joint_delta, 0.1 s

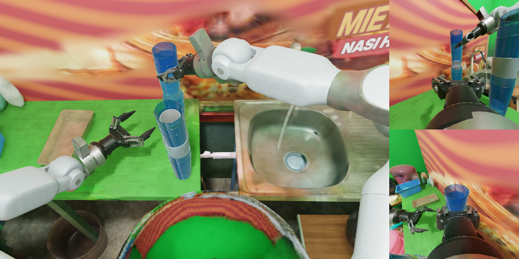R joints -140 -76 95 72 111 -21 -3, 686 152 278, 50 66 -56, 79 -61 -1, 72. L joints 155 20 -73 -92 -86 -38 16, 587 230 156, 74 -67 -8, -67 -74 0, 101. Camera -7 -1 936, 57 7 -82, 3 -100 -6

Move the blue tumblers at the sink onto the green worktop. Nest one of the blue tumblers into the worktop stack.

R489499496499496509500483 L500500500500500500500501
